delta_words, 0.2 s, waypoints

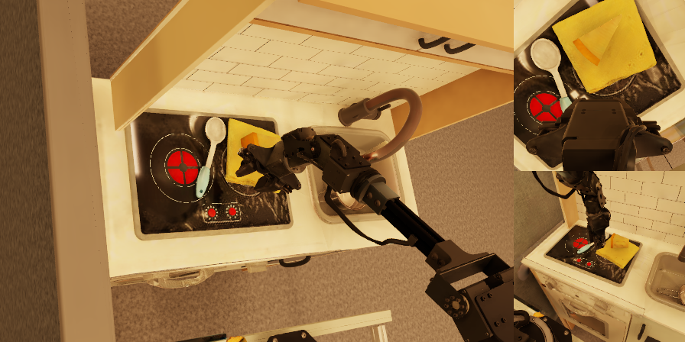R 432 638 240, 0 100 1, 89 0 -45, 32. Camera 700, 54 78 31, 82 -57 0

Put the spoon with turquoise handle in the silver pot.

R left 18 down 3 away 2 tipnear 1 ccw 6 open 5
